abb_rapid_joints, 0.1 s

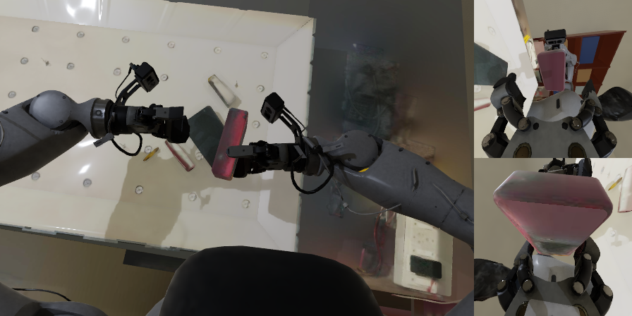R joints -155 53 144 -100 101 -28 45, 355 64 290, -18 98 6, 1 6 -100, 83. L joints 131 30 -115 -99 -101 -35 -57, 414 157 299, 13 -99 -7, -8 -8 99, 114. Camera 191 23 879, 27 4 -96, 15 -99 0
T_ROB_R: MoveAbsJ [-154.9,53.2,144.3,-99.7,100.8,-28.4,44.8], vmax, fine, tool0;
T_ROB_R: g_MoveTo 83.5;
T_ROB_L: MoveAbsJ [130.9,29.8,-114.8,-98.6,-100.9,-34.7,-56.7], vmax, fine, tool0;
T_ROB_L: g_MoveTo 113.8;

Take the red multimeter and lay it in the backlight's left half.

T_ROB_R: MoveAbsJ [-155.1,53.4,144.6,-99.3,101.0,-28.6,45.1], vmax, fine, tool0;
T_ROB_R: g_MoveTo 73.1;
T_ROB_L: MoveAbsJ [134.7,32.1,-117.2,-96.9,-104.2,-35.0,-58.8], vmax, fine, tool0;
T_ROB_L: g_MoveTo 113.3;
